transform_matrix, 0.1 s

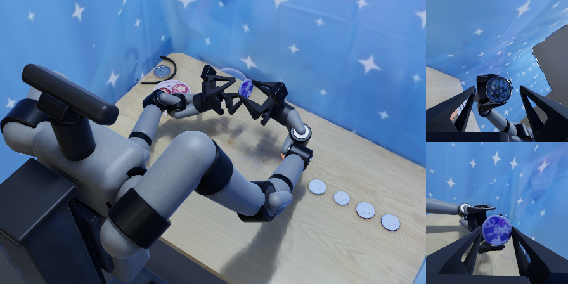R 532 -33 183, 4 99 15, 97 -8 23, 57. L 534 -1 172, 48 -73 49, -42 30 86, 86. Camera -330 -496 1177, 52 35 -78, 56 -83 0
right matrix: -0.239 0.970 0.042 0.532 -0.140 -0.077 0.987 -0.033 0.961 0.230 0.155 0.183; gripper: 0.057
left matrix: 0.769 -0.423 0.480 0.534 0.618 0.296 -0.729 -0.001 0.166 0.856 0.489 0.172; gripper: 0.086

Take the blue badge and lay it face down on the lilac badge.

right matrix: -0.249 0.968 0.035 0.533 -0.146 -0.073 0.987 -0.033 0.957 0.241 0.159 0.187; gripper: 0.015
left matrix: 0.768 -0.430 0.476 0.535 0.617 0.294 -0.730 0.000 0.174 0.854 0.491 0.174; gripper: 0.087
